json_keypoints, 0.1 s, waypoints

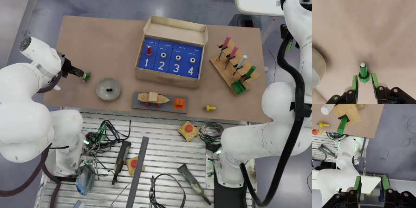R 345 -523 392, -47 -12 -87, 28 -96 -2, 41. L 328 395 48, 13 -38 -91, 35 88 -32, 27. Camera -248 -25 1162, 37 1 -93, 8 -100 1
{"right": {"points": [402.3, -508.5, 496.2, 336.9, -493.4, 392.1, 353.7, -551.9, 391.0]}, "left": {"points": [312.7, 440.7, 158.0, 336.3, 415.2, 40.7, 320.1, 373.9, 55.8]}}

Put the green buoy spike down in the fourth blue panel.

{"right": {"points": [401.5, -509.9, 496.7, 336.6, -494.5, 392.5, 352.9, -552.5, 391.2]}, "left": {"points": [312.8, 435.1, 142.3, 336.2, 409.1, 25.2, 319.7, 368.3, 40.2]}}
